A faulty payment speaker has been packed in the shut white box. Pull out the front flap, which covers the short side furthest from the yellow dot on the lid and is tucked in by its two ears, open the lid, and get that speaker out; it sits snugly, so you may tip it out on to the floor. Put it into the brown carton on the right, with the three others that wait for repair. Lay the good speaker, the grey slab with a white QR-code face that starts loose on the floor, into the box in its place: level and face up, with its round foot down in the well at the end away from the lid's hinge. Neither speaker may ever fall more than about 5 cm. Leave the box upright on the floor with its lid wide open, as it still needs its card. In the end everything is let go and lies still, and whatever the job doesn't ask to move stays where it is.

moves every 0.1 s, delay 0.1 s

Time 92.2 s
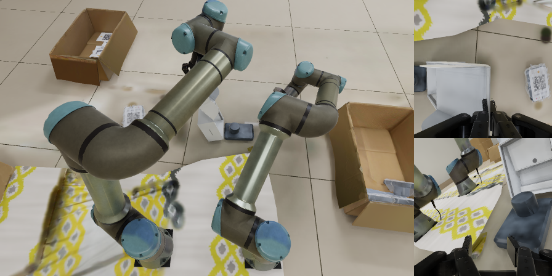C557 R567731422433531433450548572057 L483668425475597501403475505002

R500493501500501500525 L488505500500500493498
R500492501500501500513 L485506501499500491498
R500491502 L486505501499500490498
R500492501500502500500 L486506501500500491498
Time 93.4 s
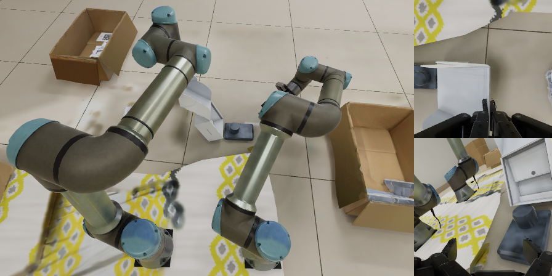C557 R566723423430530436453548574088 L469676425505600500400505505002

L487508500499500493498
L487508501500500492498
L487509501500500492498
L487510501500500492498
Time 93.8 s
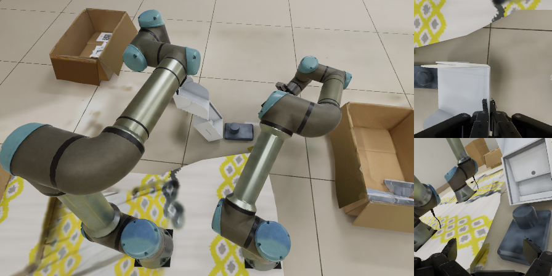C557 R566723423430530436453548574088 L464679425514599499401514505002

L492505500500500495498
L491506500500500495498
L491507500500500495498
L487509501499500493498
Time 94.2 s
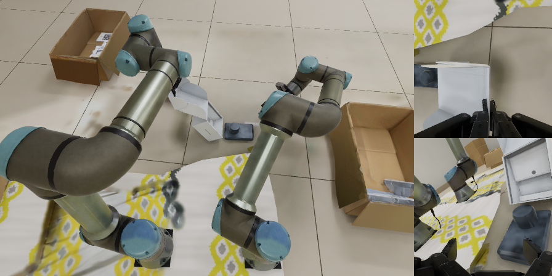C557 R566723423430530436453548574088 L461681425522598499402522504002

L488509501499500493498
L487509501499500492498
L487509500500500492498
L491506501500500495498
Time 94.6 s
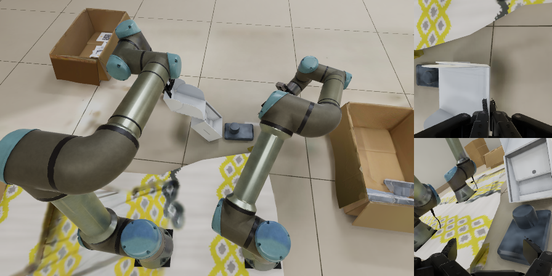C557 R566723423430530436453548574088 L457684426529596498405530504002

L492507501500500496498
L491508501500500495498
L488511501500500493498
L488511500500500494498
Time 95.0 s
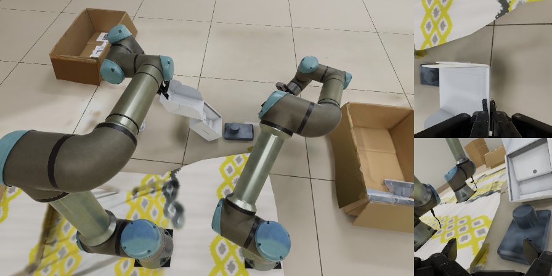C557 R566723423430530436453548574088 L453687426537593498407537504002

L488511501500501494498
L488510500500501494498
L487510501499500493498
L492507500499500496498
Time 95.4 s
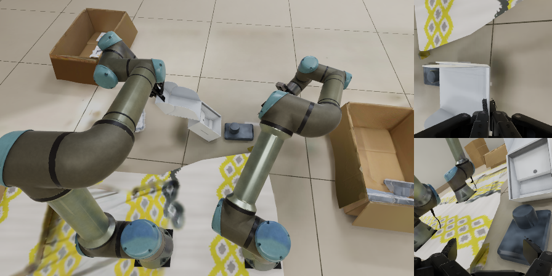C557 R566723423430530436453548574088 L448691426544590498411544505002

L493509501500500497498
L494510500500500498498
L490513501500500497498
L490513500500500497498
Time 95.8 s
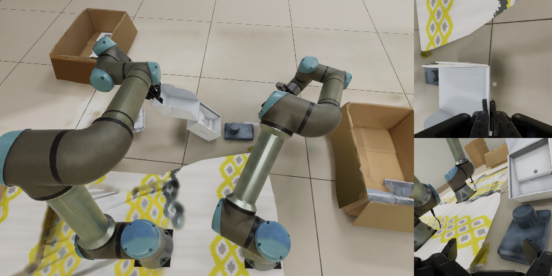C557 R566723423430530436453548574088 L446694426548588498412548504002

L490513501500500497498
L491514500500500497498
L490514501500500497498
L490514500500500497498
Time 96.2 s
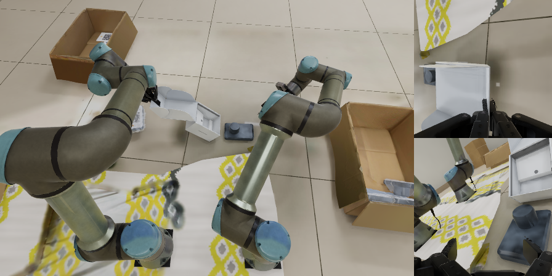C557 R566723423430530436453548574088 L442699426551586498414551504002

L493509501
L495509500500500498498
L494511501
L492514500500500498498
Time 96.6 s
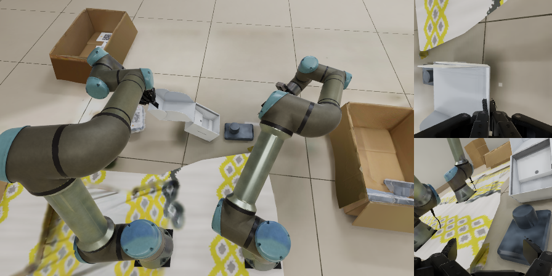C557 R566723423430530436453548574088 L439703426554584498416554504002

L492515501
L492515500500500498498
L492515501
L492514500500500498498
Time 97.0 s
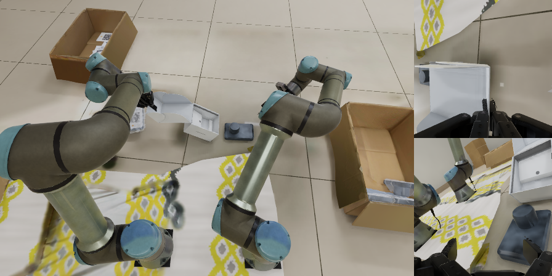C557 R566723423430530436453548574088 L436708427555583498417555504002

L492514500
L494510500
L496511500
L496513500
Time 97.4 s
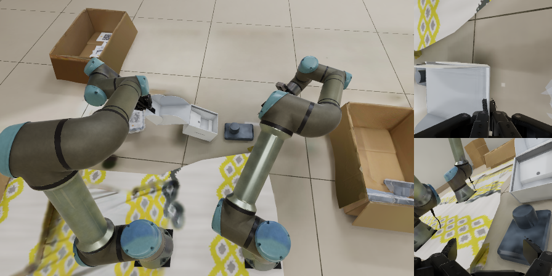C557 R566723423430530436453548574088 L434712427557582498418557504002

L495516500
L495516500
L495516500
L495517500
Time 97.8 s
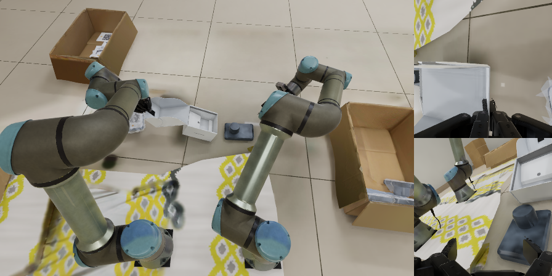C557 R566723423430530436453548574088 L432717427557582498418557504002

L495517500
L495517500
L496511500
L497511500500500501498
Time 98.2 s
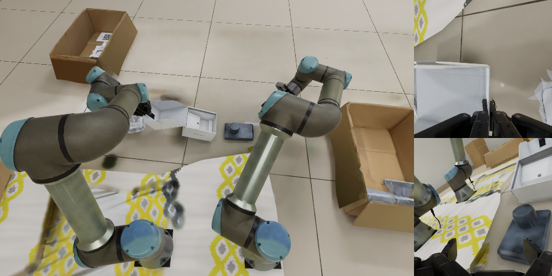C557 R566723423430530436453548574088 L430723427557582498418557504002

L498513500
L498517500500500502498
L498517500
L498517500500500502498
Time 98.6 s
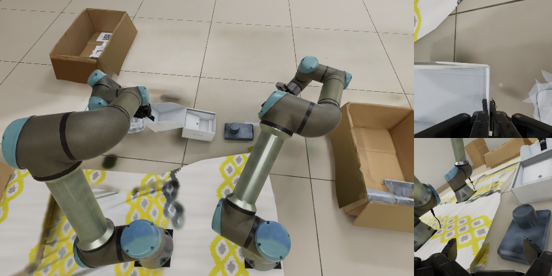C557 R566723423430530436453548574088 L430727427556583498417556504002

L498517500
L498517500500500502498
L498517500
L498512500
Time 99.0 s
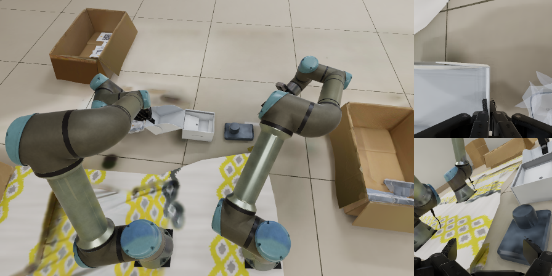C557 R566723423430530436453548574088 L429734427554584498416554504002

L499506500500500501528
L500501500500500501528
L500501500500500501526
L500499500500500500513
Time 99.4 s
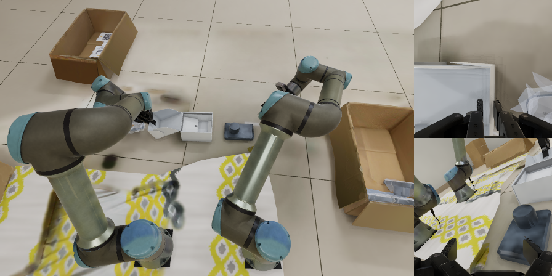C557 R566723423430530436453548574088 L428736427553585498415553504023

hold
hold
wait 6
L498495501
L495490501
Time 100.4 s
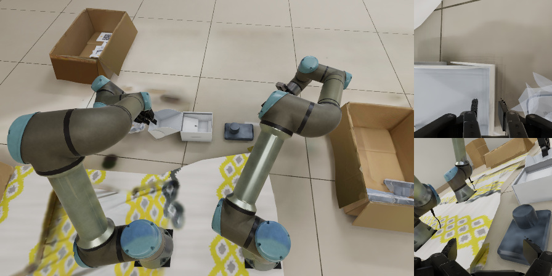C557 R566723423430530436453548574088 L428736427553585498415553504030

L492485501
L492486500
L493486500
L494488500
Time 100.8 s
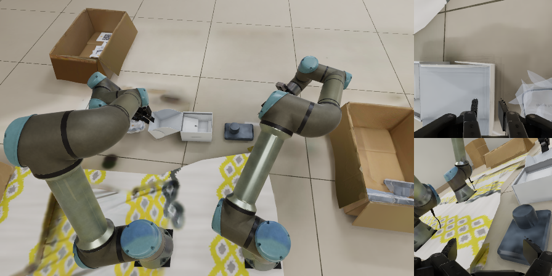C557 R566723423430530436453548574088 L426731427553585498415553504030

L494490500
L495492500500500500523
L495492500500500500523
L495492500500500500521
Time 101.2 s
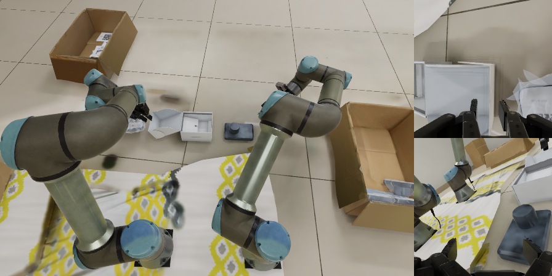C557 R566723423430530436453548574088 L424727427553585498415553504038

L496492500500500500508
L496493500
L497494501
L497495501
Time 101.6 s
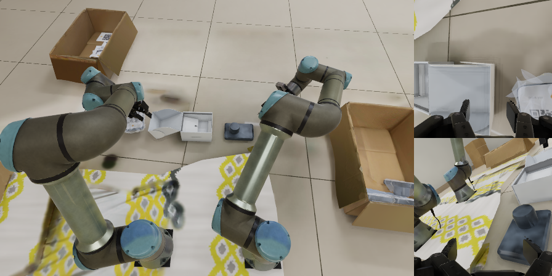C557 R566723423430530436453548574088 L422724427553585498415553504053

L497496500
L497496500
L497496500
L498496500
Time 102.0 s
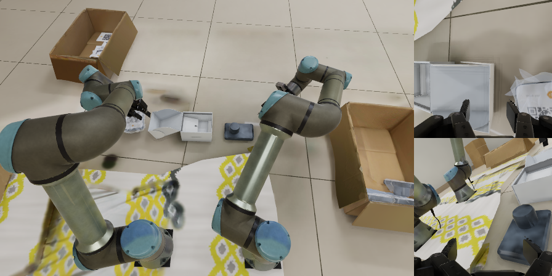C557 R566723423430530436453548574088 L421723427553585498415553504053

L498497500
L498498500
L498498500
L499498500
